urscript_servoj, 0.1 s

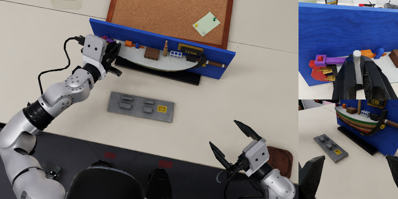R joints 20 -60 -24 -11 55 3 58, 240 -215 160, 63 76 -20, 77 -64 0, 81. L joints -50 51 -36 -4 -82 24 25, 423 104 155, 88 -33 -34, -28 -94 17, 8. Camera 82 -54 940, 26 5 -96, 20 -98 0
servoj([0.3474, -1.0540, -0.4127, -0.2003, 0.9685, 0.0539, 1.0069]) # right
rq_move(4) # right
servoj([-0.8721, 0.8942, -0.6339, -0.0622, -1.4297, 0.4168, 0.4369]) # left
rq_move(232) # left

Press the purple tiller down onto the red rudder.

rq_move(0) # right
servoj([-0.8470, 0.9466, -0.6379, -0.0367, -1.3997, 0.4117, 0.2610]) # left
rq_move(255) # left
